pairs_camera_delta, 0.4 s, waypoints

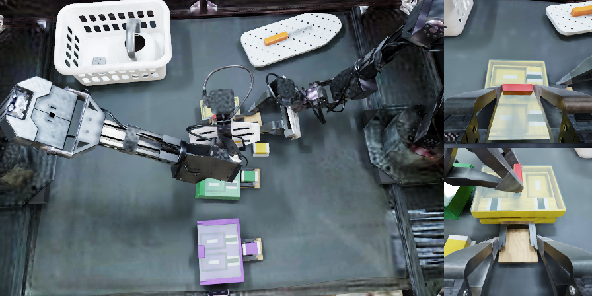R 80 -70 892, -84 26 47, -9 -93 35, 46. L 0 -72 853, -5 -51 86, 99 -12 -1, 39. Camera 831, 0 -34 -94

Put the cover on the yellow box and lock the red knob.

R: position x=+0 y=+0 z=+0 grip=-46 | L: position x=+0 y=+6 z=+12 rotation rx=+0.2 ry=-0.9 rz=+0.0 grip=-39
